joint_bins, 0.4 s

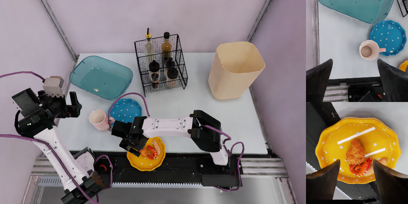R joints 78 114 88 -51 4 14, 79 78 63, 11 21 -97, 89 -45 0, 62. L joints 38 47 72 -70 33 28, 186 354 290, 81 -7 -58, -8 -100 1, 86. Camera -198 -23 943, 52 4 -86, 1 -100 -4

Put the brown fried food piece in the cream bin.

128 135 116 147 128 128 187 128 128 128 128 128 128 255
